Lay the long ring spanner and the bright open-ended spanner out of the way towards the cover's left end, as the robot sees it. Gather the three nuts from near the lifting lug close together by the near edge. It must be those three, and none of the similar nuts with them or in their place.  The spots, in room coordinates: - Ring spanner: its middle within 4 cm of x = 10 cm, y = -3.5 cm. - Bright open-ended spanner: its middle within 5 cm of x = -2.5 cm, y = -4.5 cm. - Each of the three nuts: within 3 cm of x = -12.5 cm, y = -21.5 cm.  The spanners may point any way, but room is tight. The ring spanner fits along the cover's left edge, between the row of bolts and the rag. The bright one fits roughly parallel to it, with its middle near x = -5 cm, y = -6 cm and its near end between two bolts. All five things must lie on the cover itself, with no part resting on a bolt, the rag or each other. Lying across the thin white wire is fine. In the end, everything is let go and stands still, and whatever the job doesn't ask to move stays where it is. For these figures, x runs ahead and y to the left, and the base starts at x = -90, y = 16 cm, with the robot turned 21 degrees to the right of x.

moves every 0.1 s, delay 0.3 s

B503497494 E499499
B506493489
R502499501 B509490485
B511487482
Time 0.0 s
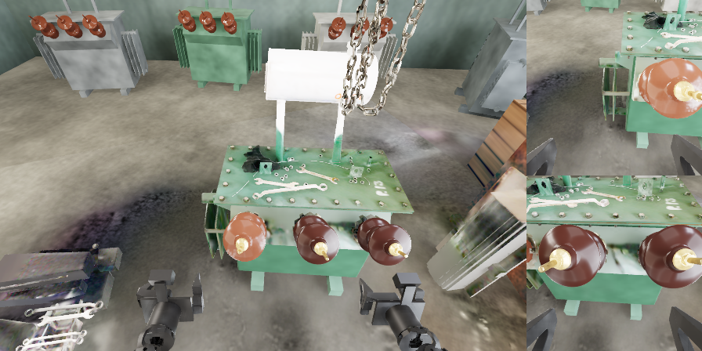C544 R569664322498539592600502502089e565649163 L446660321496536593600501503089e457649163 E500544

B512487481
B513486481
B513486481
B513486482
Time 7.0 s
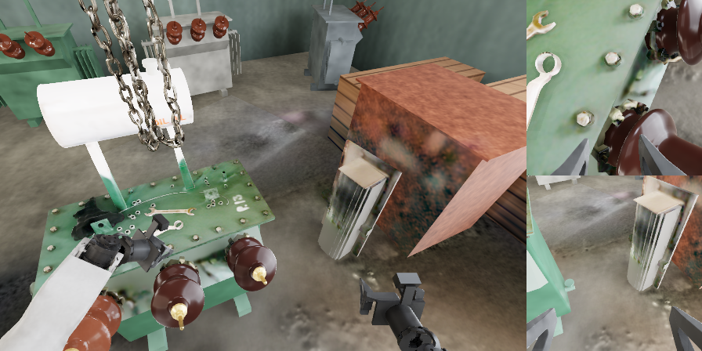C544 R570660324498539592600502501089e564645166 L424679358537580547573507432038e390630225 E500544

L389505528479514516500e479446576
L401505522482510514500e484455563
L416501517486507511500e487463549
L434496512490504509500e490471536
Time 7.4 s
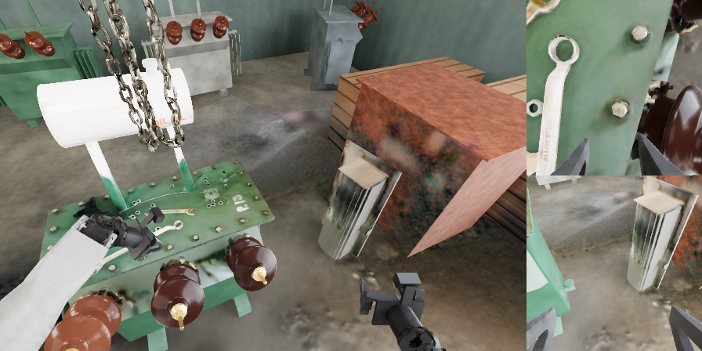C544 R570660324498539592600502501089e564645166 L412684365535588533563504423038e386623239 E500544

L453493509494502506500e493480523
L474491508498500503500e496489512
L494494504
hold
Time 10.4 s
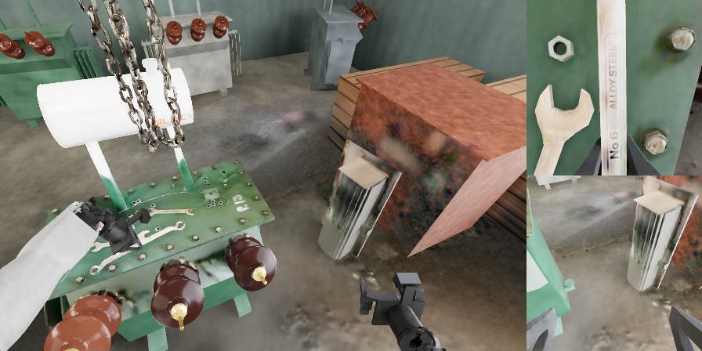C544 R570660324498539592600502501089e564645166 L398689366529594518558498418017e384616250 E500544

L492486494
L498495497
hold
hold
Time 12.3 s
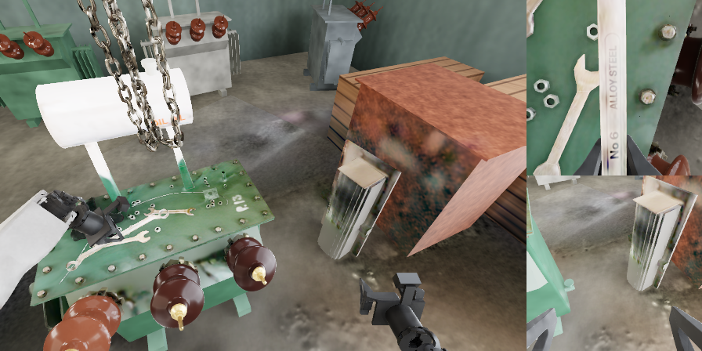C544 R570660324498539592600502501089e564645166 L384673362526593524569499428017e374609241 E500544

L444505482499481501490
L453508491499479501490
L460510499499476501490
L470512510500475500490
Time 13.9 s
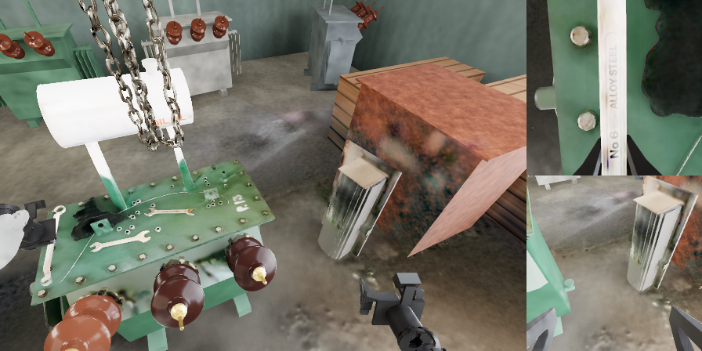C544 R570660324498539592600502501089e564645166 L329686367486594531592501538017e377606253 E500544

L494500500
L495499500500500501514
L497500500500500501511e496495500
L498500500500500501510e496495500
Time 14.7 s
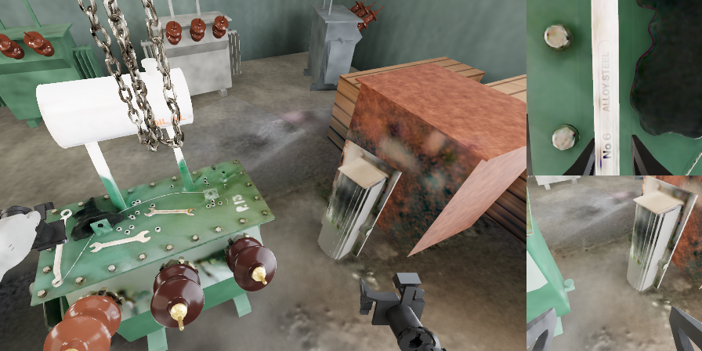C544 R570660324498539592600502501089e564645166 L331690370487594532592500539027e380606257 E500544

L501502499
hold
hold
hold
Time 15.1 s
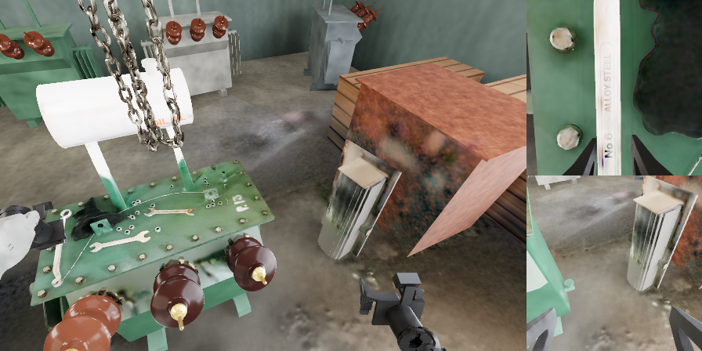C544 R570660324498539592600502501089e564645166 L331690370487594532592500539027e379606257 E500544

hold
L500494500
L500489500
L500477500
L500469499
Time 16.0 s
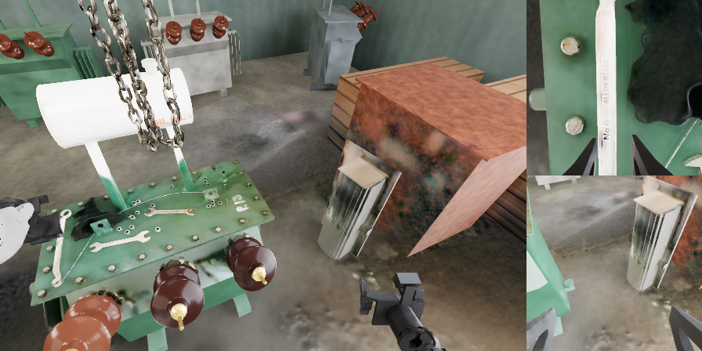C544 R570660324498539592600502501089e564645166 L333682370487594532593500538027e375603254 E500544

L528487508499532502500
L530490508499532502500
L530490508499532502506
L531490509499532501506
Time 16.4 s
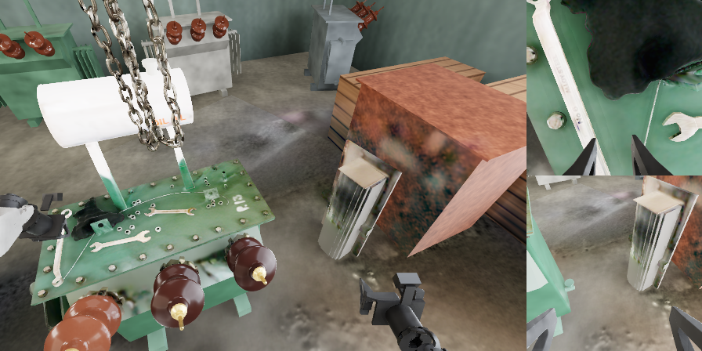C544 R570660324498539592600502501089e564645166 L344679368499595530600502496027e369593252 E500544

L530491509499532501505
L531492509498532501500
L534493508498532501500
L538494510499532501500
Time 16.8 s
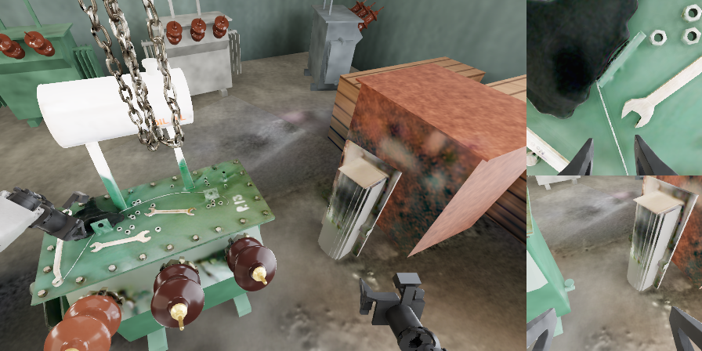C544 R570660324498539592600502501089e564645166 L354678369509596525589503455032e368589255 E500544

L539495509498533501500
L538496508498533501500
L533500509499527500505
L527504507499522500505
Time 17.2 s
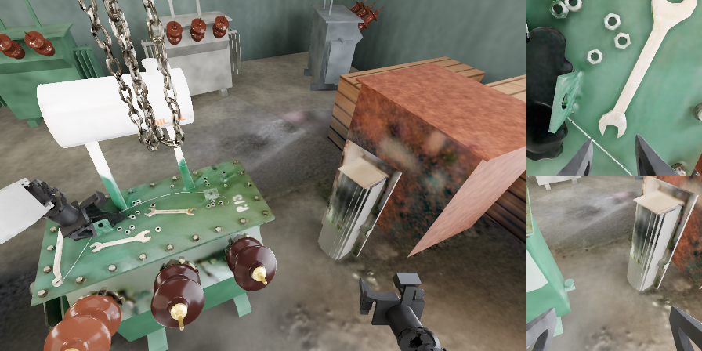C544 R570660324498539592600502501089e564645166 L365676369517597515560502420033e370586260 E500544

L516507504499513500500
L509508503499505500500
L504510501
L503511500
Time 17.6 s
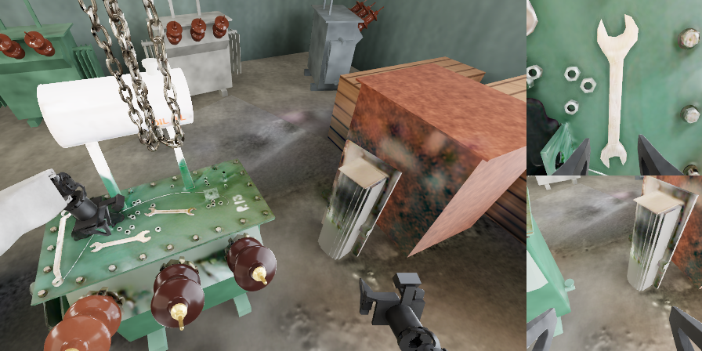C544 R570660324498539592600502501089e564645166 L377677372520598506525501403037e373586266 E500544

L504509499
L504505500
L503502501
L503501501
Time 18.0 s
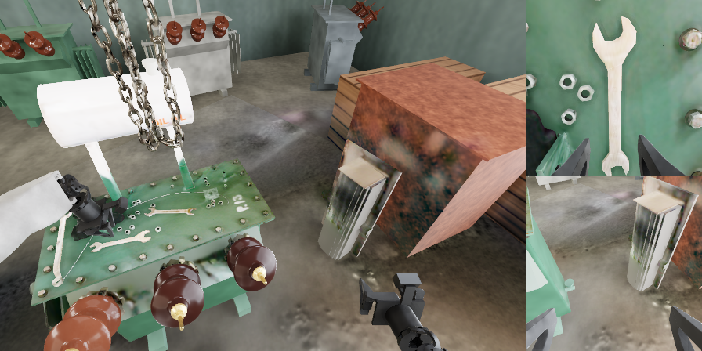C544 R570660324498539592600502501089e564645166 L377680372520598505526500403037e375588268 E500544

L503501501
L503500501
L503500501
L502500501
hold
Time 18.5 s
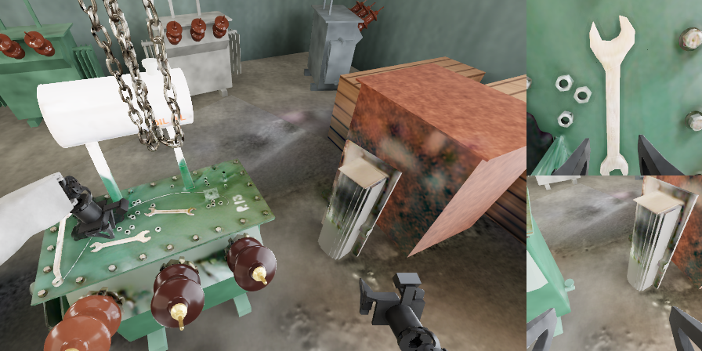C544 R570660324498539592600502501089e564645166 L377680372520598505525500403037e375588268 E500544

hold
hold
hold
hold
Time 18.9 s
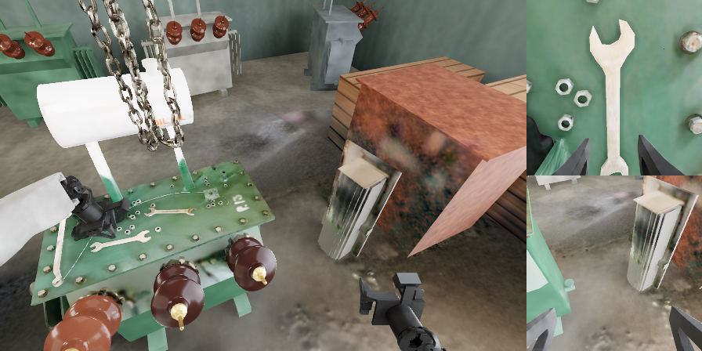C544 R570660324498539592600502501089e564645166 L378681372520598505525500403037e376588268 E500544

L499505500
L499510500
L500519500
L502527499
L503528498
L504524498
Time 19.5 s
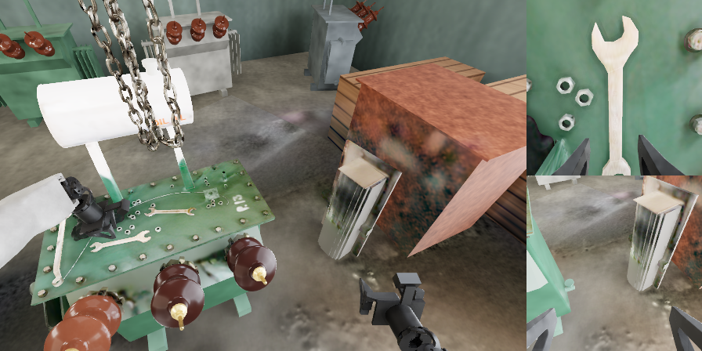C544 R570660324498539592600502501089e564645166 L377683373520598506526501403037e377590269 E500544

L502515499
L500509500
L500505500
L500503500
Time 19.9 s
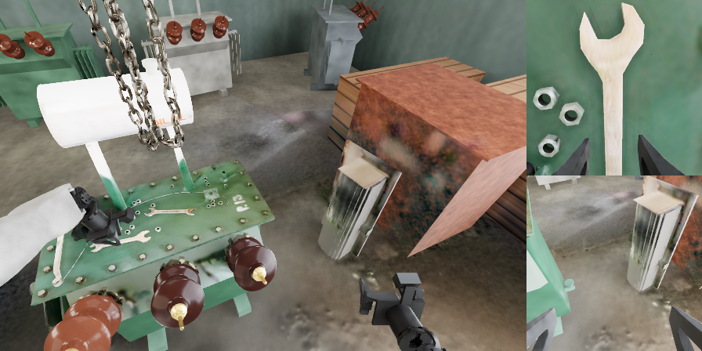C544 R570660324498539592600502501089e564645166 L378693372520598505525500403037e381594271 E500544

hold
hold
L500501500500500500462
L500501500499500500462
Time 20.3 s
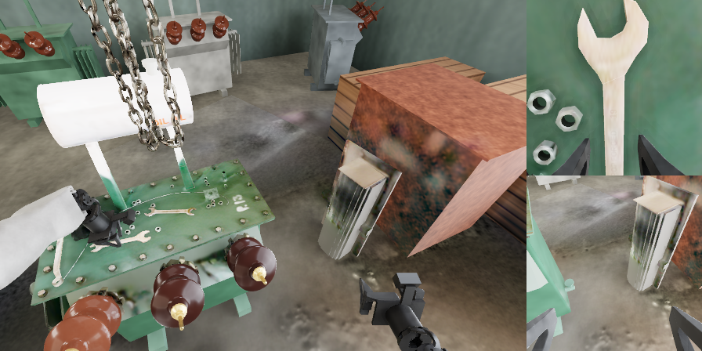C544 R570660324498539592600502501089e564645166 L378693372520598505525500403037e382595272 E500544

L500500500500500500477
L501500500500500500486
L500500499500500500486
L499500499499500500486
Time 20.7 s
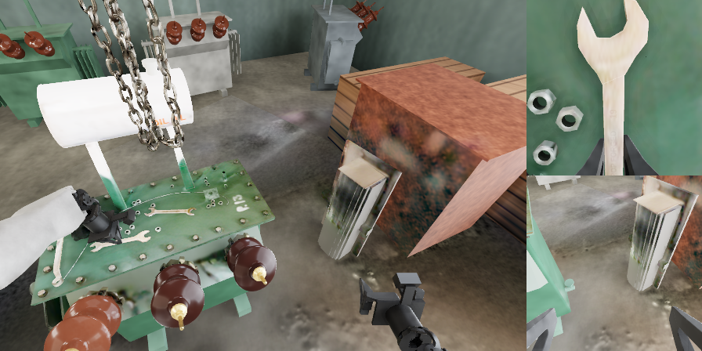C544 R570660324498539592600502501089e564645166 L377694372520598505525500403015e382595272 E500544

L498492501
L497484504
L498479503
L498475504
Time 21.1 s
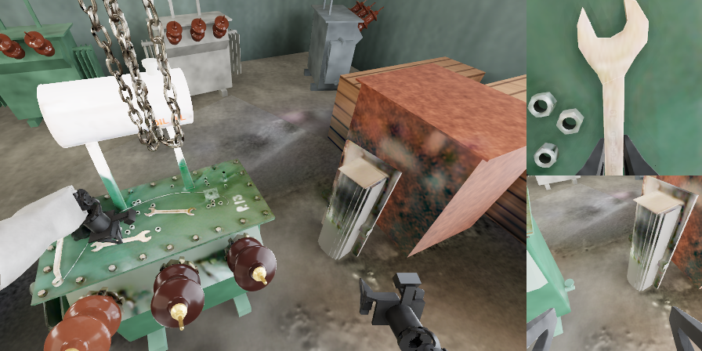C544 R570660324498539592600502501089e564645166 L378693372520598505525499403015e382594272 E500544

L495480504
L494488503
L496495501
L498497501
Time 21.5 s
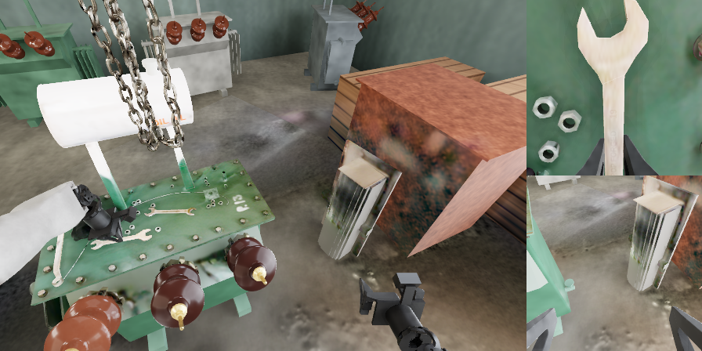C544 R570660324498539592600502501089e564645166 L379689372520598503523498403015e380593271 E500544

L498497501
L498497501
L498497501
L498497501
L499498501
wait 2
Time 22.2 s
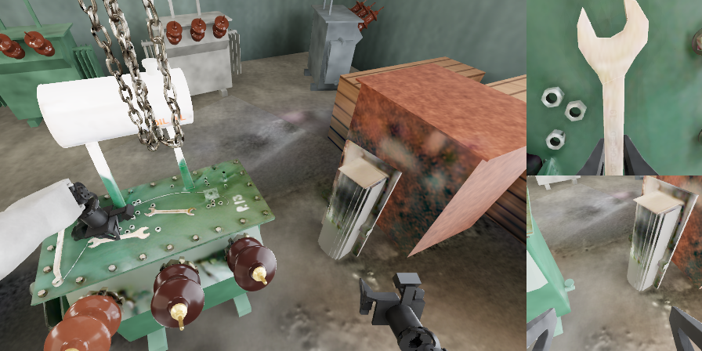C544 R570660324498539592600502501089e564645166 L378687372520598504524499403014e379592271 E500544

hold
L499499497500496500490
L497499495501492500490
L494499487501484500490
L489499480500478500490
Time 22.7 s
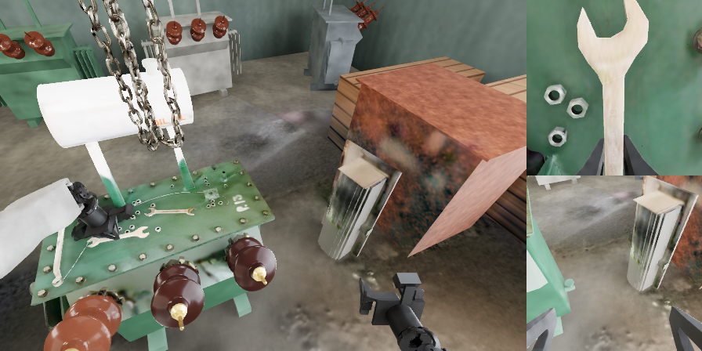C544 R570660324498539592600502501089e564645166 L378687372520598504526498403014e378591270 E500544

L487500474499475500490
L485501473499474501490
L486501472499474500490
L489501473499474500490
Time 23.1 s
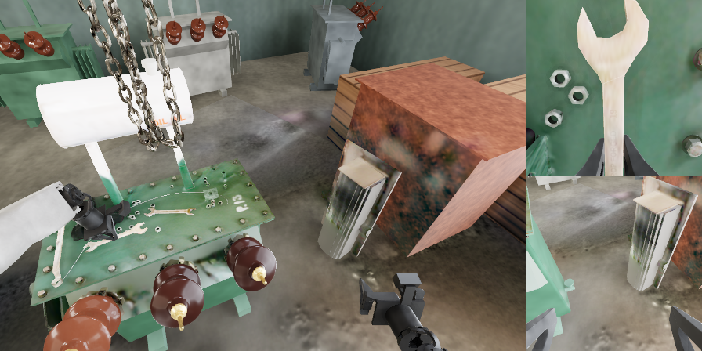C544 R570660324498539592600502501089e564645166 L376684368518598512553500415014e372589262 E500544

L489501473499474500490
L490502473499474500490
L490504476498474500490
L491508478498474500490
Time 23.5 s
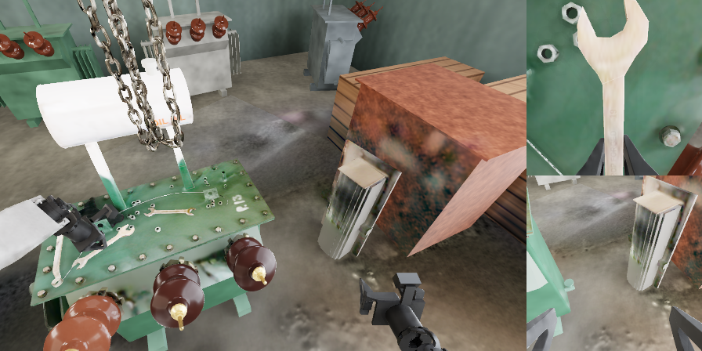C544 R570660324498539592600502501089e564645166 L371683360512598518581501442014e366588251 E500544

L494511484498474500490
L498512487498474499490
L499515488498474499490
L501514491499475499490
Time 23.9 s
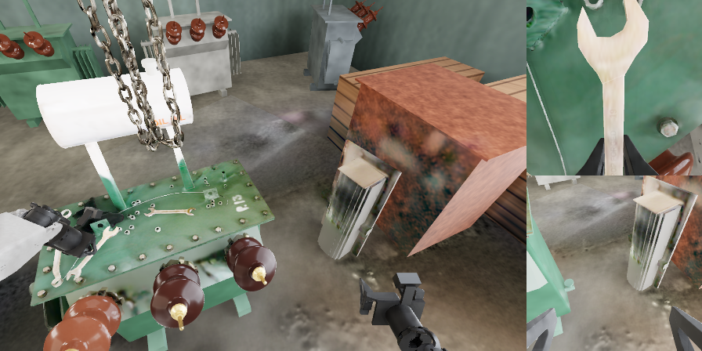C544 R570660324498539592600502501089e564645166 L367682355504597522598501478014e363589243 E500544

L502512493499474498490
L502512493499473498490
L501516493499475499490e503506501
L502518495499478499490e503503505
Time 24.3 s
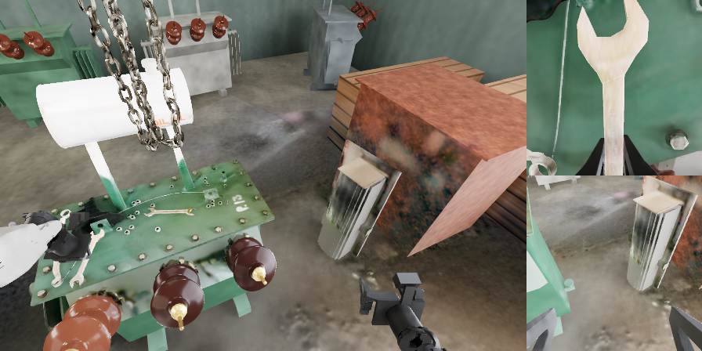C544 R570660324498539592600502501089e564645166 L363684353495598521599501517014e364593240 E500544

L500513502500486500490
L496509509502492501490
L499510506501497500490
L501512501
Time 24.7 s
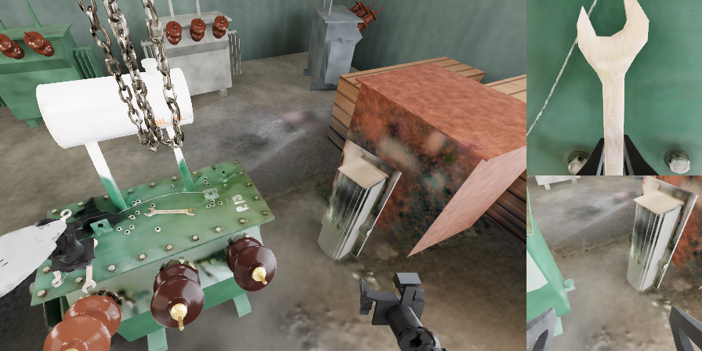C544 R570660324498539592600502501089e564645166 L364691350491598517589501545014e366596240 E500544

L503509500
L504506501e499495505
L503503501501500500514e498494504
L503500502501500500514
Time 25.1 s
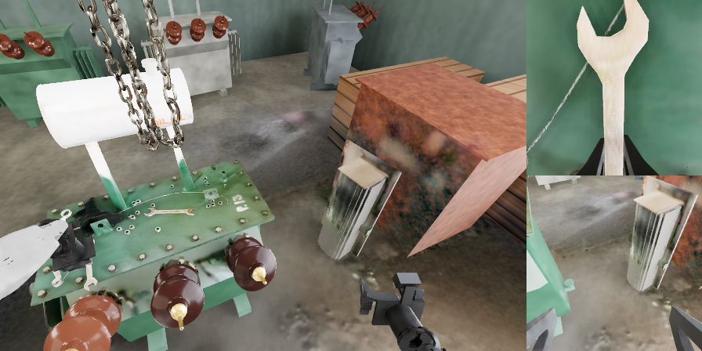C544 R570660324498539592600502501089e564645166 L361693351489598517588501548014e367598242 E500544

L501502499500499500512
L502504498
L501504497
L501502499
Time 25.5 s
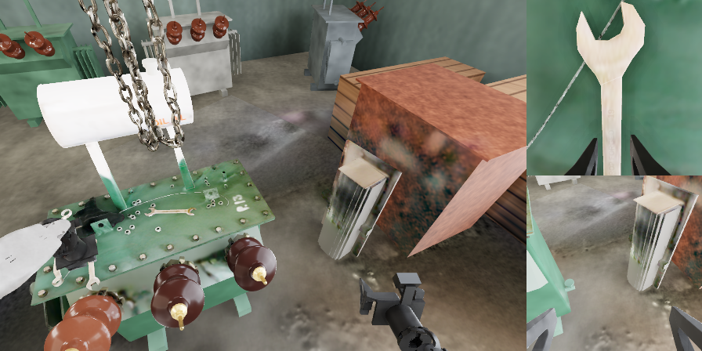C544 R570660324498539592600502501089e564645166 L362692353489598519588500548026e367597243 E500544

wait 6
L500495500
L500490500
L501481503
L500474506501498501500
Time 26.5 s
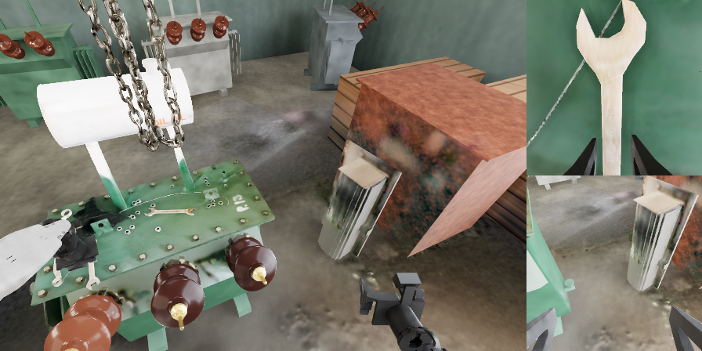C544 R570660324498539592600502501089e564645166 L363693353489598519587500549026e367597243 E500544

L503474519503493502500
L509476531504490503500
L519484543505487503507e518511530
L531491550506486502507e527518538
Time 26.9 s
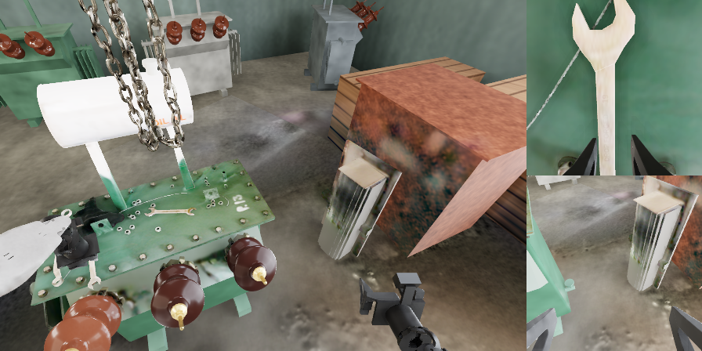C544 R570660324498539592600502501089e564645166 L364687354487598518585502552026e368596245 E500544

L532493552506487502507
L529494550506487502500
L517502537504490502500
L509504529503494501500
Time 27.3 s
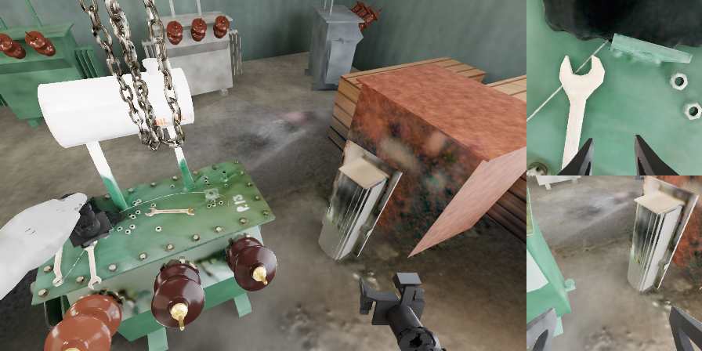C544 R570660324498539592600502501089e564645166 L371682371478595521573502569034e374600255 E500544

L499504517502497501500
L497507506
L495508503
L494509503
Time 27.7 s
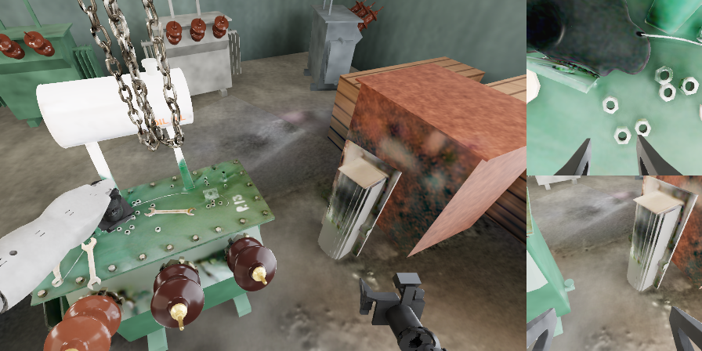C544 R570660324499539592600502501089e564645166 L377684383474594523566500575035e383604265 E500544

L497506502
L502502502
L502499502
L500498502
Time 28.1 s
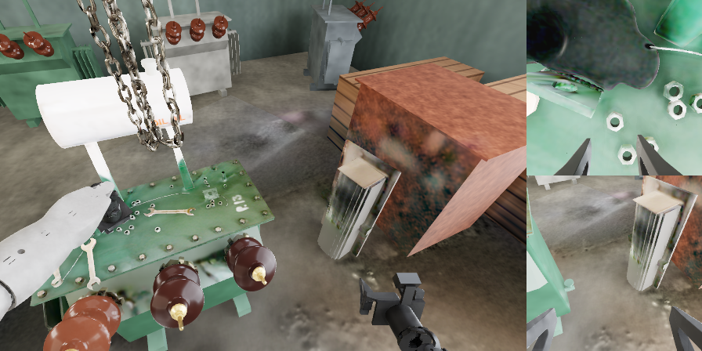C544 R570660324498539592600502501089e564645166 L373687382473594522564501576035e385605267 E500544

L500498502
L500498502
L500498501
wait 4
L497504500500498499500
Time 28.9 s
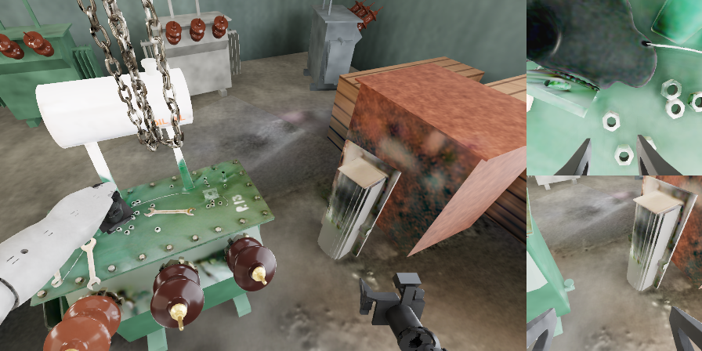C544 R570660324498539592600502501089e564645166 L374687383473594522565501576035e386605267 E500544

L494509501500495499500
L493514501500494500500
L497516502500496499500
L500512503
L500508503
L499504502
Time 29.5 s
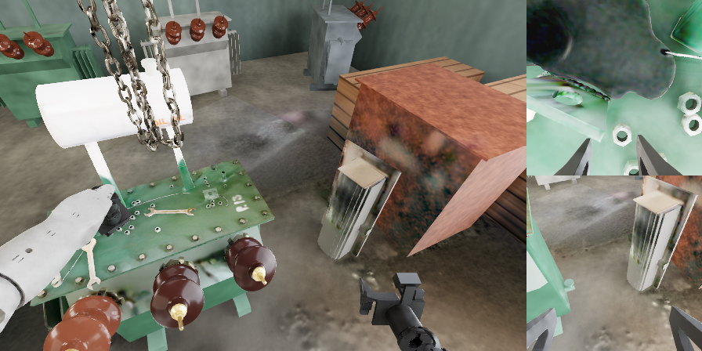C544 R570660324498539592600502501089e564645166 L371692383473594521561500579035e387606268 E500544

L500503501
hold
hold
hold
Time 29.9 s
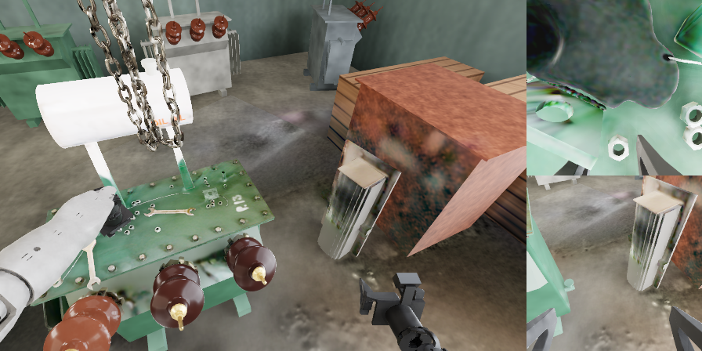C544 R570660324498539592600502501089e564645166 L370694384473594521560499580035e389607270 E500544

hold
L501501500500500500464
L501500500500500500464
L501500500500500500479
L501501500500499500484
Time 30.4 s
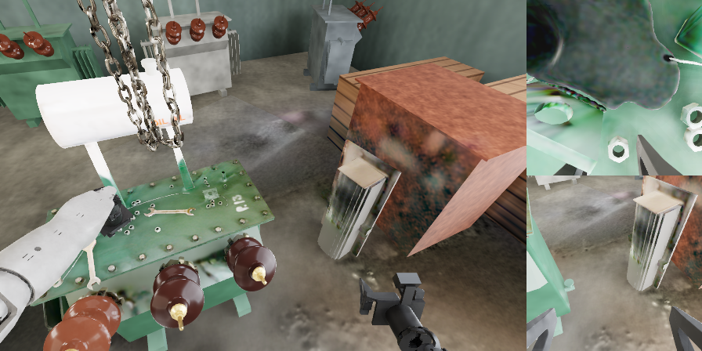C544 R570660324498539592600502501089e564645166 L370694384472594521560500580021e390607270 E500544

L501500500500499500484
L501501500500500500484
L500493500
L499486499
